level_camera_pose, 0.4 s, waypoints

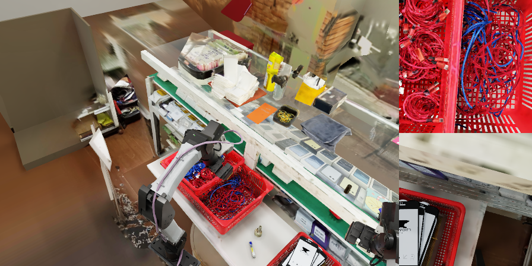R 508 794 372, 28 86 41, 82 1 -57, 94. L 67 835 706, 32 90 30, 70 -1 -71, 94. Camera 1126, 0 68 73, 100 0 0
R627698343528586541582501443094 L517709427532590530570499429094

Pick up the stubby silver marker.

R631688347537563568587503450044 L537718405544588517537500407044
